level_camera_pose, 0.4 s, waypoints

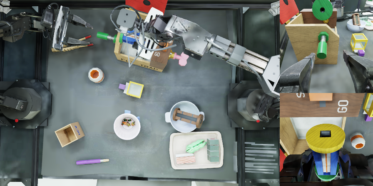R -8 718 230, -43 89 14, -30 1 -96, 38. L -186 760 259, 97 13 -18, -18 -1 -98, 50. Camera 910, 0 100 6, 100 0 0
R498680307457589514470501404038 L453690315597513482482499402050

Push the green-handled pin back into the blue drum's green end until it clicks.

R497685307459590514471501404020 L454692316596516478478499403050
